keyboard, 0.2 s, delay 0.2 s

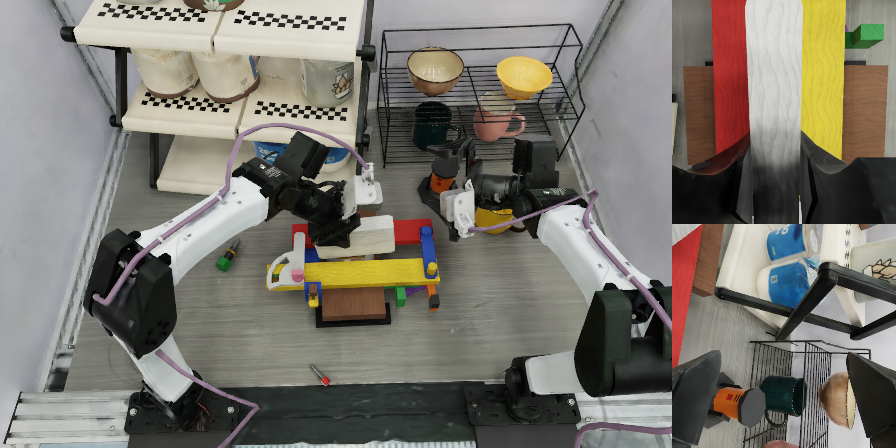R 169 729 555, -89 30 34, -8 -85 52, 103. L 11 793 473, 71 70 5, 4 2 -100, 28. Camera 953, -1 85 53, 100 1 0

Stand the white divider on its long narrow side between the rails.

R> d15 f27 w1 k13 e3 l3 x78 L> x28
